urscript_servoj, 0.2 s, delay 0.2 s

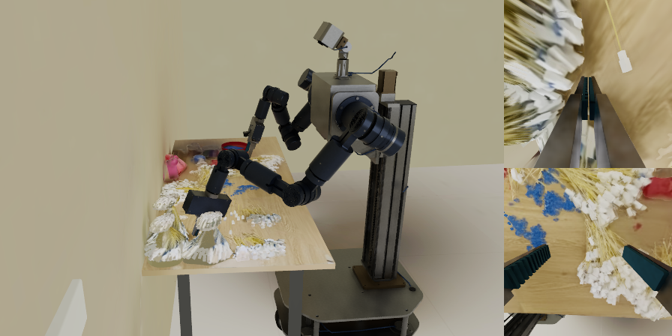R joints 121 -67 61 132 35 -127 -131, 315 -430 128, 31 1 -95, 0 -100 -1, 92. L joints -121 -105 133 -72 4 87 20, 568 193 31, 38 -2 -92, -84 -43 -34, 2. Camera 522 1777 855, -10 -93 -34, -99 10 0
servoj([2.1149, -1.1613, 1.0629, 2.3104, 0.6072, -2.2232, -2.2867]) # right
rq_move(1) # right
servoj([-2.1126, -1.8317, 2.3138, -1.2529, 0.0728, 1.5263, 0.3520]) # left
rq_move(249) # left

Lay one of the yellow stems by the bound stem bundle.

servoj([-2.1392, -1.8673, 2.2782, -1.2114, 0.0562, 1.5512, 0.2984]) # left
rq_move(194) # left
